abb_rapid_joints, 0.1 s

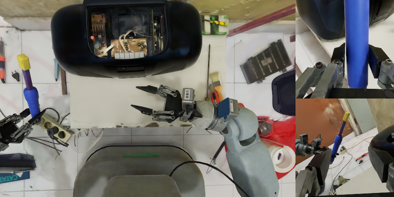R joints -85 60 25 120 39 -21 -54, 295 11 449, 25 97 -2, 88 -24 -41, 56. L joints 112 -67 -76 -107 -27 9 72, 250 347 329, 66 -62 -42, -60 -77 20, 29. Camera 297 4 874, -2 -5 -100, 0 -100 5
T_ROB_R: MoveAbsJ [-85.0,60.1,24.7,119.6,39.1,-21.2,-54.3], vmax, fine, tool0;
T_ROB_R: g_MoveTo 55.8;
T_ROB_L: MoveAbsJ [111.9,-66.8,-75.7,-106.9,-26.9,9.5,71.9], vmax, fine, tool0;
T_ROB_L: g_MoveTo 28.6;

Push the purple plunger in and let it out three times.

T_ROB_R: MoveAbsJ [-81.5,60.7,18.1,118.4,39.1,-21.1,-56.4], vmax, fine, tool0;
T_ROB_R: g_MoveTo 55.6;
T_ROB_L: MoveAbsJ [116.9,-69.0,-75.0,-108.9,-33.7,3.6,76.9], vmax, fine, tool0;
T_ROB_L: g_MoveTo 0.0;
